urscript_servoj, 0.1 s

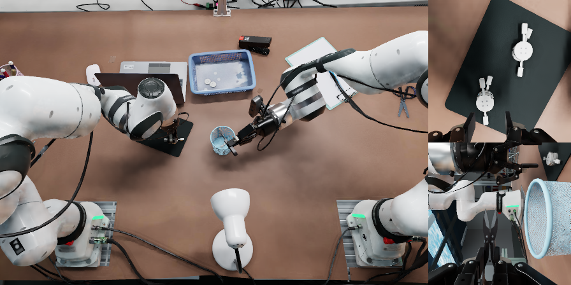R joints 4 38 32 -128 84 108 -71, 247 -15 155, -49 87 0, -1 0 -100, 17. L joints -54 10 10 -146 -3 157 -137, 326 200 60, 1 -1 -100, 100 8 1, 43. Camera -46 29 1028, 32 2 -95, -1 -100 -2
servoj([0.0753, 0.6569, 0.5542, -2.2379, 1.4681, 1.8861, -1.2358]) # right
rq_move(205) # right
servoj([-0.9439, 0.1752, 0.1662, -2.5442, -0.0589, 2.7452, -2.3991]) # left
rq_move(132) # left

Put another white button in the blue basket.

rq_move(207) # right
servoj([-0.9492, 0.1957, 0.1600, -2.5751, -0.0707, 2.7868, -2.4061]) # left
rq_move(134) # left
